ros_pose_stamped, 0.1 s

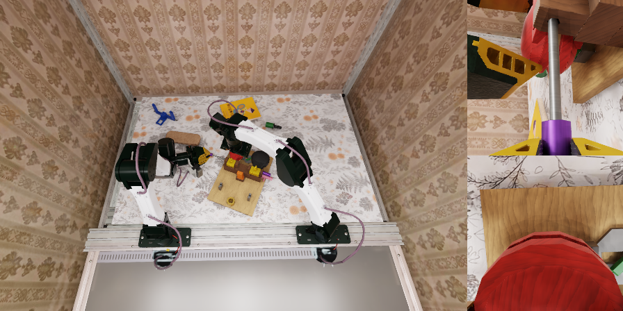R 352 18 79, 21 -8 -97, -38 -92 -1, 68. L 336 148 75, 28 -95 -17, -26 10 -96, 14. Camera -169 16 958, 49 2 -87, -1 -100 -3
right_pose: {position: {x: 0.3521, y: 0.0181, z: 0.0788}, orientation: {x: 0.974, y: -0.195, z: 0.111, w: 0.019}}
right_gripper: {position: 0.0675}
left_pose: {position: {x: 0.3356, y: 0.1475, z: 0.0749}, orientation: {x: -0.191, y: 0.742, z: -0.643, w: 0.020}}
left_gripper: {position: 0.0136}

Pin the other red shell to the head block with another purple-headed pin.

right_pose: {position: {x: 0.3521, y: 0.0181, z: 0.0787}, orientation: {x: 0.974, y: -0.195, z: 0.111, w: 0.019}}
right_gripper: {position: 0.0271}
left_pose: {position: {x: 0.3338, y: 0.1449, z: 0.0750}, orientation: {x: -0.191, y: 0.742, z: -0.643, w: 0.020}}
left_gripper: {position: 0.0101}
